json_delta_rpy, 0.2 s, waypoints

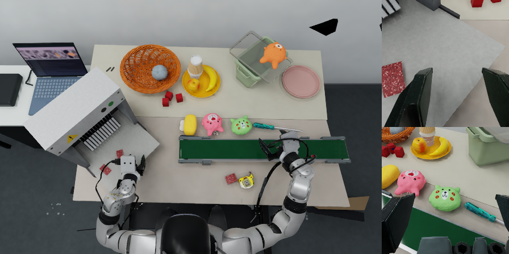R 351 -293 226, 84 34 -43, 38 -93 -1, 82. L 299 208 124, 86 -3 -51, -2 -100 1, 48. Camera 79 -5 1034, 36 0 -93, 0 -100 0

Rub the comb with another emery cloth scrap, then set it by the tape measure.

{"right": {"position": {"x": 0.0, "y": 0.1, "z": -0.1}}, "left": {"position": {"x": 0.2, "y": 27.9, "z": -0.7}, "rotation": {"roll": 0.6, "pitch": -0.1, "yaw": 5.1}, "grip": 0.59}}
